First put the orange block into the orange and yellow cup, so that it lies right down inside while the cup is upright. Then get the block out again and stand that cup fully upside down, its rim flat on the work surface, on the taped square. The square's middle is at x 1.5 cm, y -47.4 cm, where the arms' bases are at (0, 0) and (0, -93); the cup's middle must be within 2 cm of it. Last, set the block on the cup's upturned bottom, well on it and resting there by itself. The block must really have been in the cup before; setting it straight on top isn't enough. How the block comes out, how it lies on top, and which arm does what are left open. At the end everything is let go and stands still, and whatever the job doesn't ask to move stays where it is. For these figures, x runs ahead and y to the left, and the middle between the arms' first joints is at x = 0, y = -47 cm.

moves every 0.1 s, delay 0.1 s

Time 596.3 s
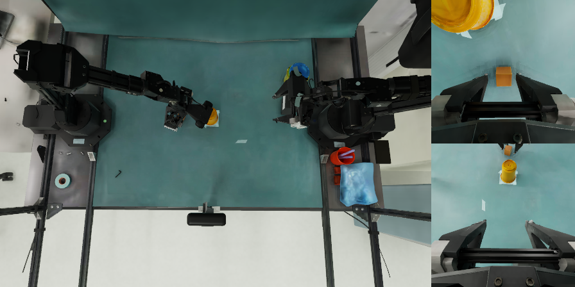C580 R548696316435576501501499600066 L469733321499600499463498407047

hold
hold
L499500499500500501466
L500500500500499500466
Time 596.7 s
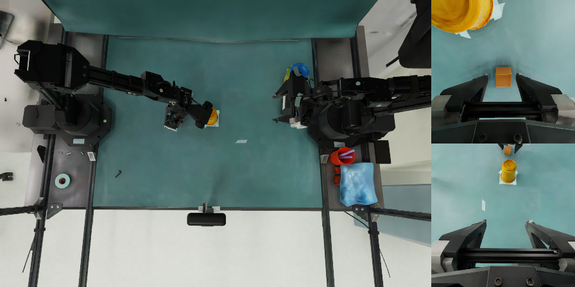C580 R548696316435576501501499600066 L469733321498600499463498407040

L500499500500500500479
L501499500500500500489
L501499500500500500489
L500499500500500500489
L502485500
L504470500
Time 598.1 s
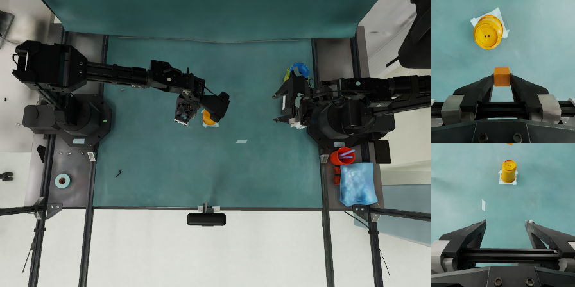C580 R548696316435576501501499600066 L484711319497600499462498407024

L525499499
L522500500
L519500501
L516499501
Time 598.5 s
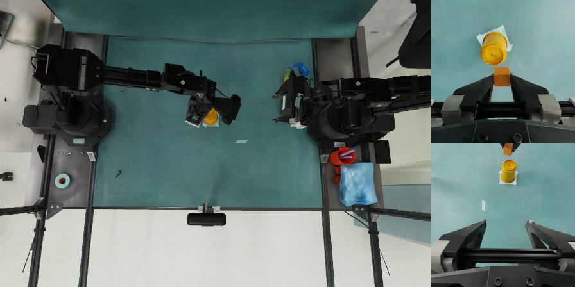C580 R548696316435576501501499600066 L490712319496600499462498408024

L515498500500501498490
L513498500
L513497501
L512497500
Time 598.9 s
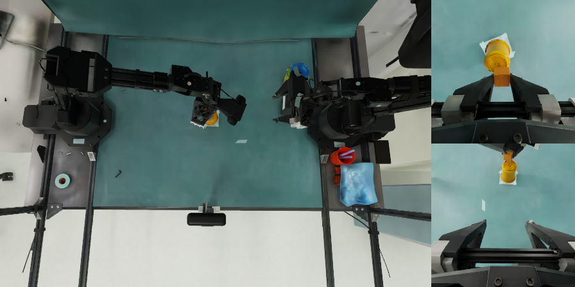C580 R548696316435576501501499600066 L493714319496600499462498408024

L512497500
L509495500
L506495500
L505494500
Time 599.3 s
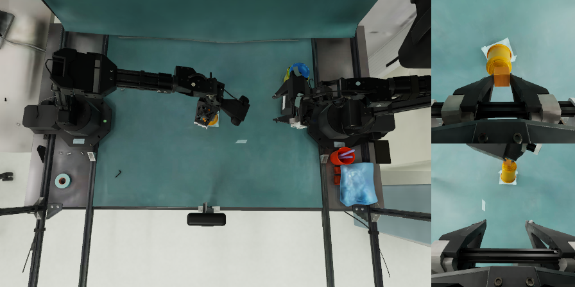C580 R548696316435576501501499600066 L496715319496600499462498408024

L504495500
L504494500
L504494500
L503495500
L503496501
L502496501
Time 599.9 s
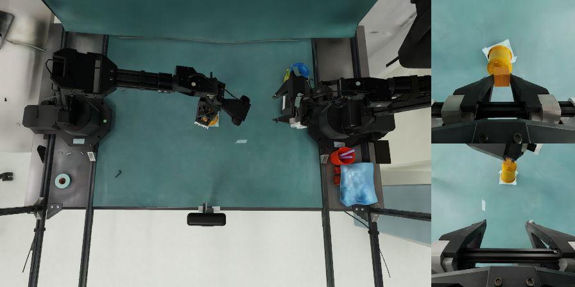C580 R548696316435576501501499600066 L497714319497600499462498408024

L501497500
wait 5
L500502502
L499504504
L499504504
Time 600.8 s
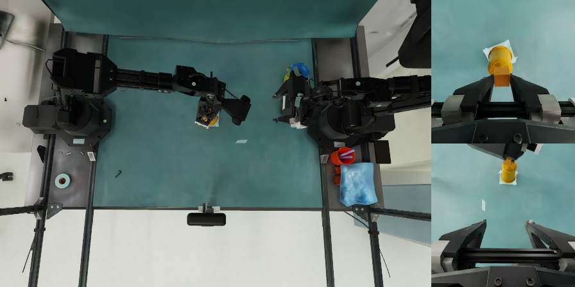C580 R548696316435576501501499600066 L497714319498600499461498408024

L498506504
L497508505
L497511505
L497511504
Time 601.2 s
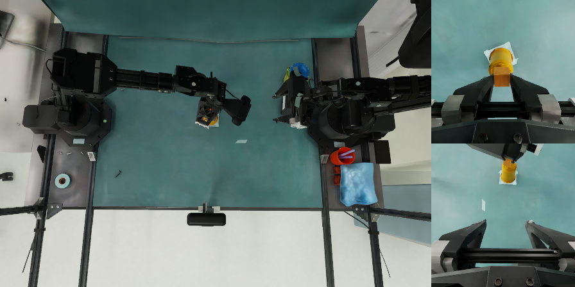C580 R548696316435576501501499600066 L498714319499600499460499408024

L496511504
L496512505
L495512505
L496509505
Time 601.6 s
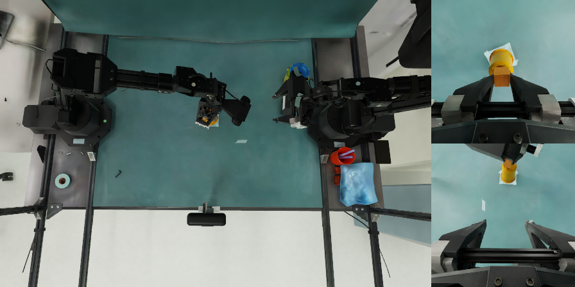C580 R548696316435576501501499600066 L498715319500600499460499408024

L496508504
L496508504
L496509504
L497506504
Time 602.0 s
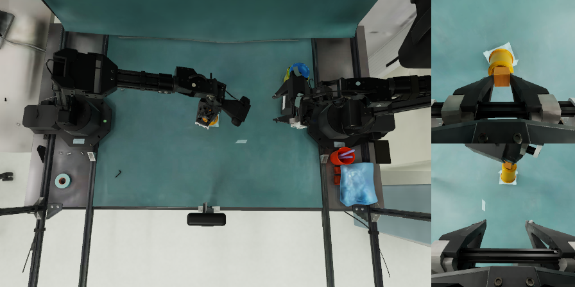C580 R548696316435576501501499600066 L497716319499600499460499408024

L498504503
L499502502
L499502502
L500500500
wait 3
L501500500500500500521
